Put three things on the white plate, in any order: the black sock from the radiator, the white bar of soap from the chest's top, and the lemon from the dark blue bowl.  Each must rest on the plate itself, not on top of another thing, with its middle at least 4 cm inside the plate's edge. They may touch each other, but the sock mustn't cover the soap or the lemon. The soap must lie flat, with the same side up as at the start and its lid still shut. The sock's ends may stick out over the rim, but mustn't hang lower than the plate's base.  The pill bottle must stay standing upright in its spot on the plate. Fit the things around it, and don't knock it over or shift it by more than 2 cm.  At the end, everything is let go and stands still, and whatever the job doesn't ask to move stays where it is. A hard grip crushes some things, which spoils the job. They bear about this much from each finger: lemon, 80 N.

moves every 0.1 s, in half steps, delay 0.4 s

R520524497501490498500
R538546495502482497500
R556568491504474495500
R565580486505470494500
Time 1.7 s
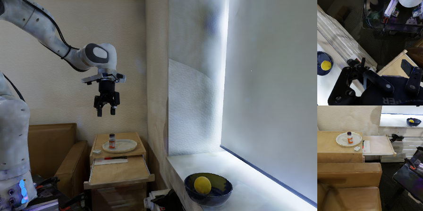C507 R440544469504595470417520553088e357448407

R569582483505468494500
R569580483505468494500
R569578483503468492500
R569576483503466492500
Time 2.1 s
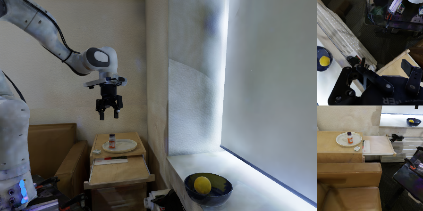C507 R446551470508596473413521545088e359448408

R568576485503466492500
R568576485505466494500
R568578485505466494500
R569578483504466495500
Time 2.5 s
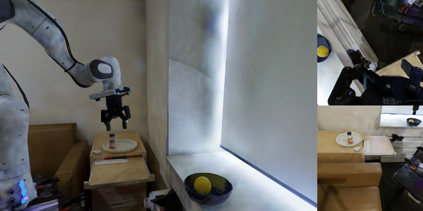C507 R455563468516596477408523532088e364447412

R571578485502466494500
R569580486502466494500
R569580486503466492500
R569580486505468494500
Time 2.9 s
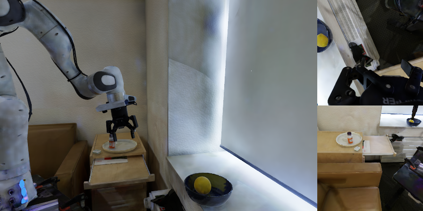C507 R464574467522596483405525518088e372447418

R571580487505468494500
R574578487503466492500
R580578489503466492500
R581580490501466491500
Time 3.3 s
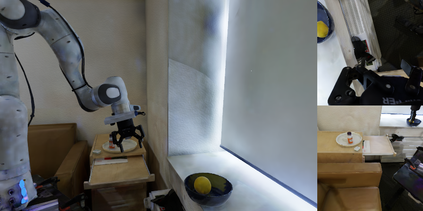C507 R473586466527596489404528504088e382449425

R583580491501466491500
R583582491501466491500
R582584493503466492500
R582584493503466492500
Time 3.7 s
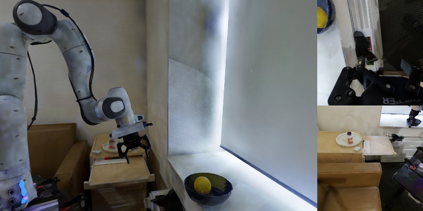C507 R482597464531595497405531491088e394453432

R580586496502470494500
R575588503502474494500
R570584509504478495500
R555564513502484497500
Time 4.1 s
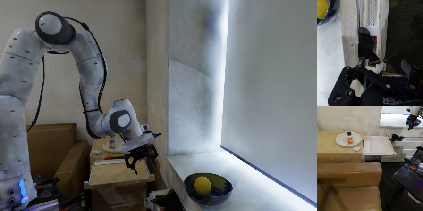C507 R491608462534594503409534477088e408462439

R547556514502488497500
R542546513502492497500
R537540514502492497500
R533536512501494498500
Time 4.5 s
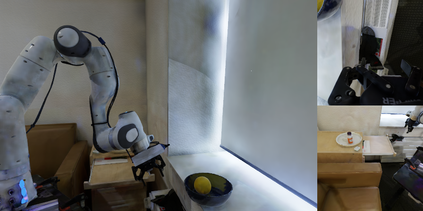C507 R499620462535593507412536469088e419472442

R529530511
R526524509
R524522508
R522520506
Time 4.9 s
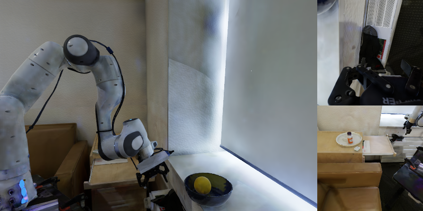C507 R503626463536593507413536467088e425478444

R521520505
R520518507
R515514506
R514508505
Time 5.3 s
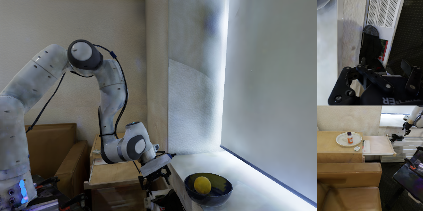C507 R505630463536593507413536466088e427482445

R511504505
R511502505
R509500504
R509500504
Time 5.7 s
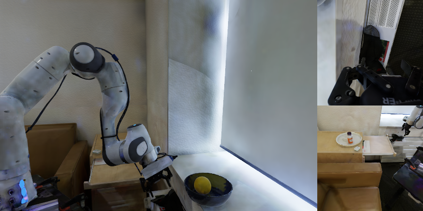C507 R507632463536593507413536466088e429484445

R508502506
R508502506
R508502506
R508502506
R509500504
R508500503
R504500501
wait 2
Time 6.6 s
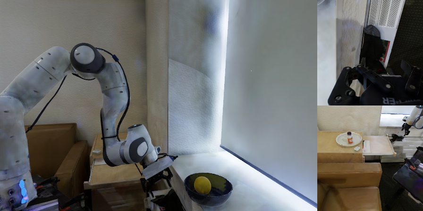C507 R507632464536593508413536466088e429484445

hold
R515528503502498497500
R531554505502496494500
R532558504502498494500
R543574502499498494500
R549580504498498493500
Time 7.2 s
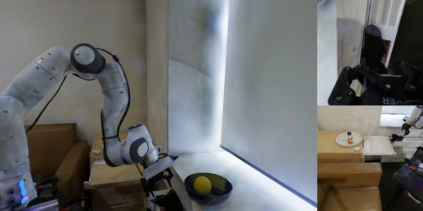C507 R508632464536593509413537466088e430486445

R544558505498498493500
R544556507498498493500
R546556509
R544548507
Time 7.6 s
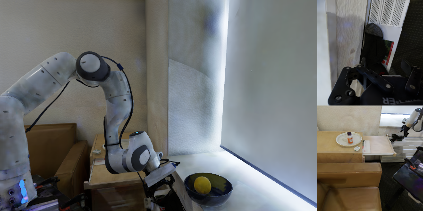C507 R511641465537592510414538466088e434494447

R540544507
R534538505
R530536502
R523524502
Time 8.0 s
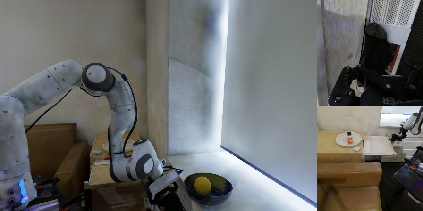C507 R516650466539592510415540465088e437503448

R516516499
R511508498497502500460
R508504499497502500460
R506502499497502500460
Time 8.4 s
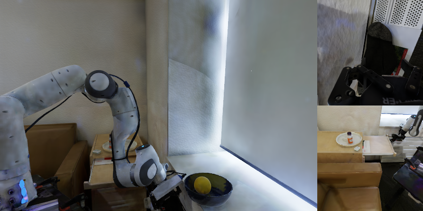C507 R520655467539591511416541465088e439509449

R504502498496502502460
R502502497496502502460
R502502497496502502460
R504502495496502502460
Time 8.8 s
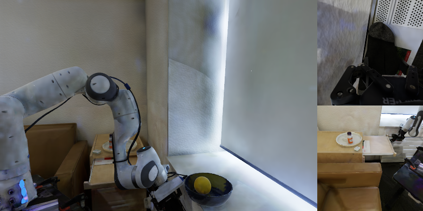C507 R521655467540591511416541465067e440511448

R505500494496502502460
R505500494496502502469
R505500494494500501478
R502502494494500501484
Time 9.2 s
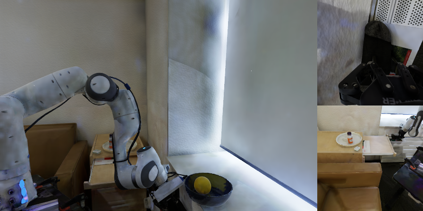C507 R521656468540591512416541466031e440511448

R501500496494500501486
R501500496494500501486
R501500496494500501486
R501500496
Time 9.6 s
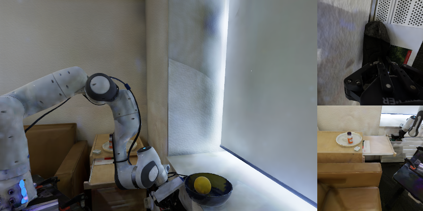C507 R521656468540591512415541466014e440511447

R501500496
R501500496
R502500497
R481462491
R462424487
R444386482
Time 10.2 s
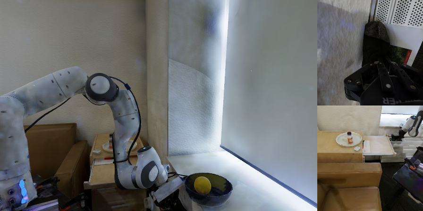C507 R521656467539591511415541466014e440510447

R428358480
R419342483
R426376486
R419378488
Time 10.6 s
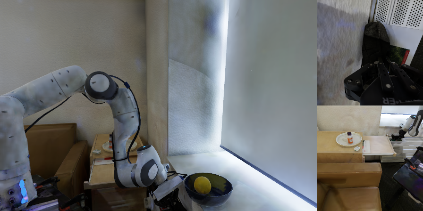C507 R519652467539592509415540465013e438505448

R416374493
R412358495
R411344507
R425376505
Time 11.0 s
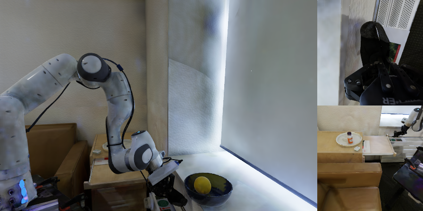C507 R513634466540591509416541465013e430489449

R423372513
R416386540504502505490
R410386566504500508490
R417408580507500508490
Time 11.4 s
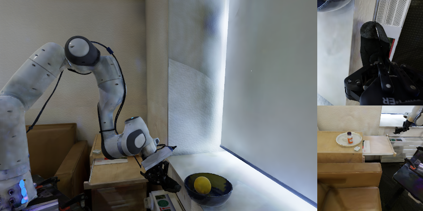C507 R506617467541591509416541464013e421475445

R428428579507502508490
R437450573509506509490
R453472547507506508490
R459480549505504506490
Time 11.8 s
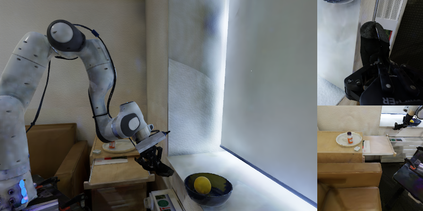C507 R497603477538592510416539463013e410463439

R461482553505504506490
R461480568507504508490
R471478553505504506490
R475476558505502504490
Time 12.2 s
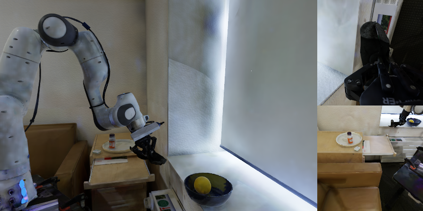C507 R490598489534593512414537464013e405459437

R478476561505502504490
R474476573506504505490
R480478557505504504490
R480480565505504504490
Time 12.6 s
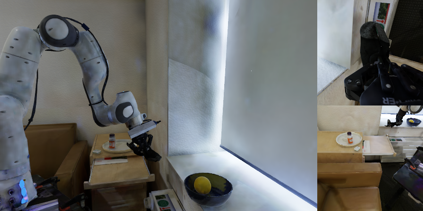C507 R484597499530594514412534465013e404459438

R479482569504504505490
R474482583505506506490
R479486569505506506490
R479490573505506506490
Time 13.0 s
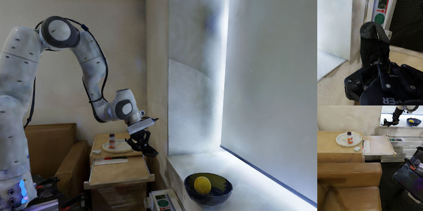C507 R480595509528595516412532465013e403459439

R479494576507506508490
R478494588507508508490
R484496573505508506490
R482494576505508506490
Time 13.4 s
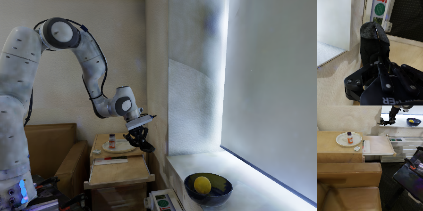C507 R476593519525595517411530465012e402459442

R481494580507508508490
R477492590507508508490
R484494573505508506490
R483494577507508508490
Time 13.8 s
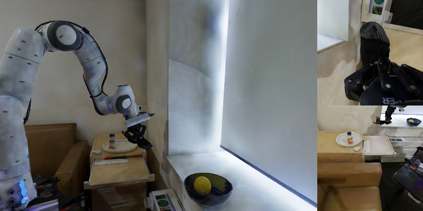C507 R471592529522596519411528465012e402460444

R481494580507508508490
R478494591507508508490
R484496573505508506490
R483496577505508506490
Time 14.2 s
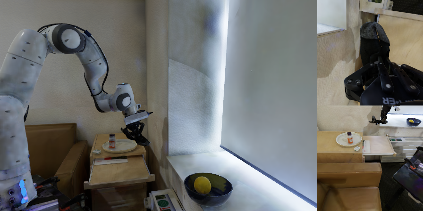C507 R467590540519596521410526465012e403462448

R483496581507508508490
R480494592506508509490
R485496575507508508490
R484496580507508508490
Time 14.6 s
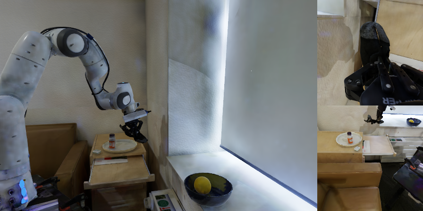C507 R463589551517596523409524466012e404464451

R483496581506508509490
R478494591506508509490
R485496575504508508490
R484496580505508506490
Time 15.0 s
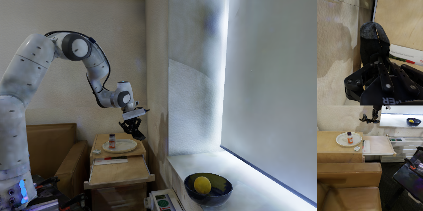C507 R459588562513596525409522466012e405467455

R483496584504508508490
R479496593506508509490
R486498577505508506490
R485498581505508506490
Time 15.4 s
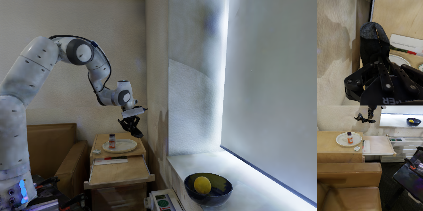C507 R455586573510596527408519466012e406471460

R485498585506510509490
R480496595506510509490
R488498578504508508490
R485500581504508508490
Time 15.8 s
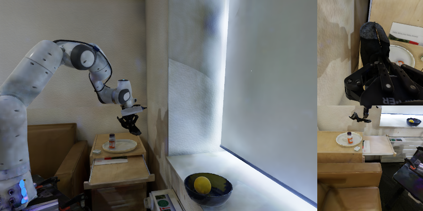C507 R450585583507596528407517466012e406475465

R485500585506508509490
R483498591506508509490
R487500579505508506490
R489500573505508506490
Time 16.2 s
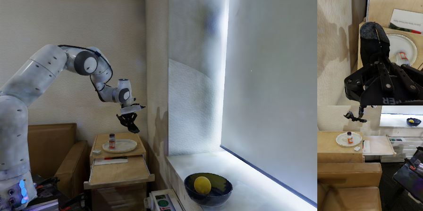C507 R446583594504595530407514467012e406480470

R492502566504508505490
R496502559504510505490
R498502553504510505490
R499504546504508505490
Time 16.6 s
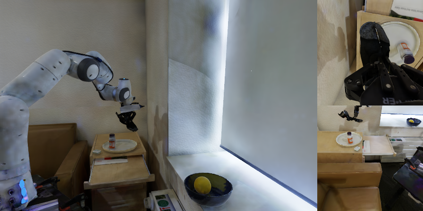C507 R442582604501595532407512467012e406486475

R501504540502508504490
R501504536502508504490
R501504533502508504490
R499504532503508502490
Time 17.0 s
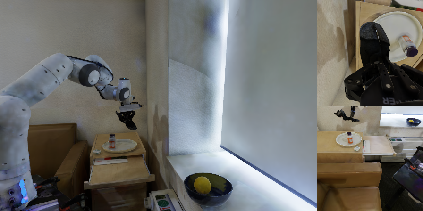C507 R440582611499595533406511467012e406491479

R500504530503508502490
R501504523502508501490
R503504517500508503490
R505504514500508503490
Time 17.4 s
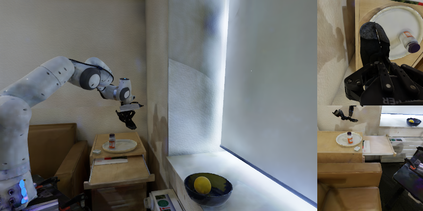C507 R439581614498594533406510467012e405494481

R506504512502508501490
R506506509502508501490
R504506508502508501490
R504506508502508501490
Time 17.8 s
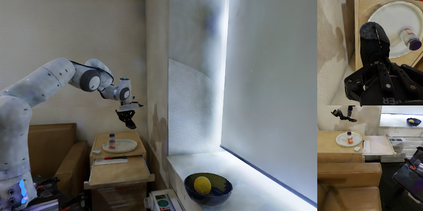C507 R439581616498594533406509467012e405496482

R504506508502508501490
R504504508502508501490
R504504508502508501490
R504504508500506500490
R504504508
R504504508
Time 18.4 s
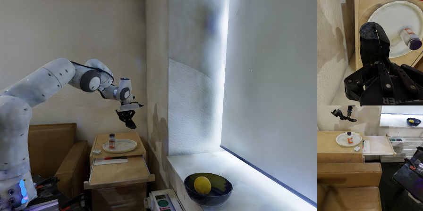C507 R439581616498594534406509468012e405497482

R505504506
R505504506
R505504504
R505504504
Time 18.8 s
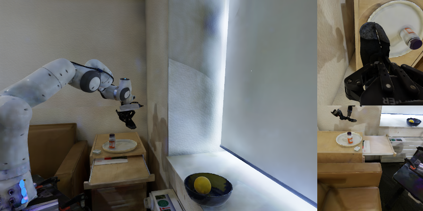C507 R439581617498594534406509468012e405497482

R505504504
R505504504
R505502504
R505502504
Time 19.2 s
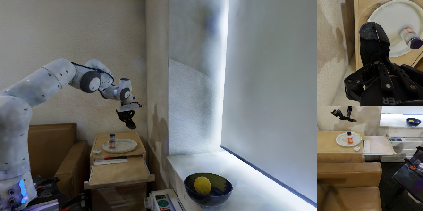C507 R439581617498594534406509469012e405497483

R505502504
R505504504
R505504504
R505504504
R505504504
R506502502
R504502501
R504502501
R504532501
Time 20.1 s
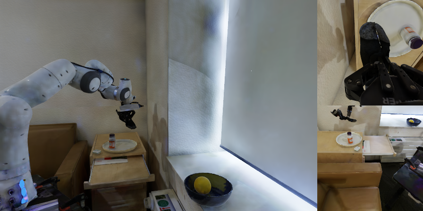C507 R439582617498594534405509469012e405498483

R503562500
R503574500
R504590501
R508596503504504495490
R509584504504504495490
R510584503505502494490
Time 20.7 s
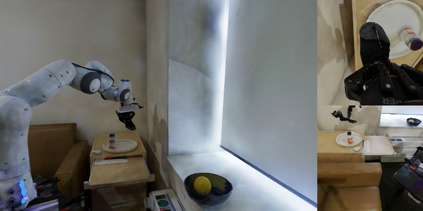C507 R438587616496595532405507469012e405500483

R512586504503502492490
R514590505503502492490
R512596507503500492490
R515586511504500491490
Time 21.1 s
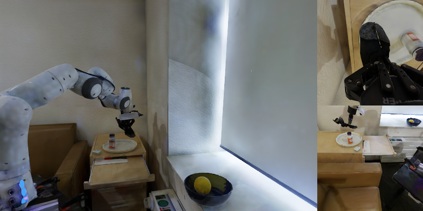C507 R437601616495594533405506470012e406506485

R516576512504500491490
R518558513504498491490
R518546513504498491490
R519528511504498491490
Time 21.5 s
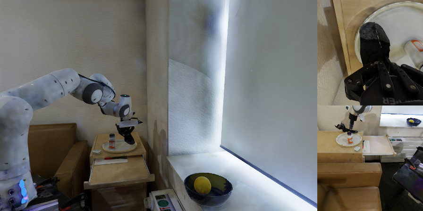C507 R437614615495595532404505471012e406513487

R519516511503498490490
R517514507503498490539
R516514505503496490539
R515514503503496490538
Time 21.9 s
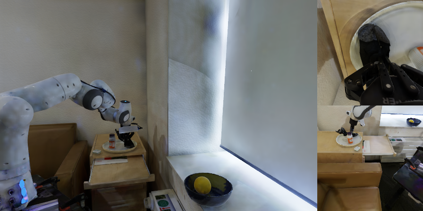C507 R437621616495594533404504472012e406518488

R518512503503496490530
R518510503503498490521
R516506505503498490512
R516506505503498490500
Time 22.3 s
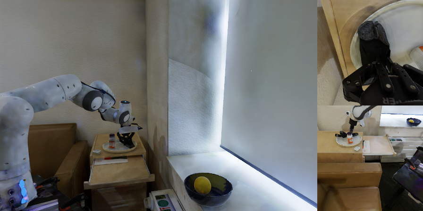C507 R437622616495594533404505472030e406520489

R516506505503498490500
R516506505503498490500
R516506505503498490500
R512506504503498492500
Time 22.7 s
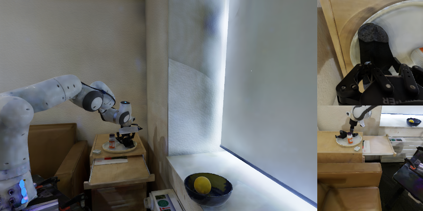C507 R437622616495594533404505472051e406520489

R508504503
hold
hold
R502456501
